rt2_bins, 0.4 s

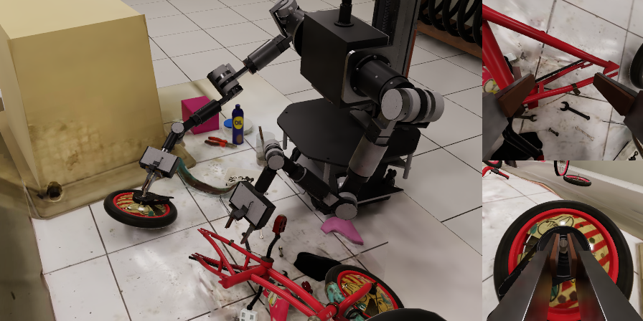R 776 -68 166, 63 62 -46, 75 -65 15, 9. L 551 374 238, 45 -1 -89, 35 -92 19, 73. Camera 952 1539 1373, -28 -78 -56, -94 34 0

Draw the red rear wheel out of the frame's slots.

0 123 121 125 128 128 128 255 136 116 136 126 126 125 1
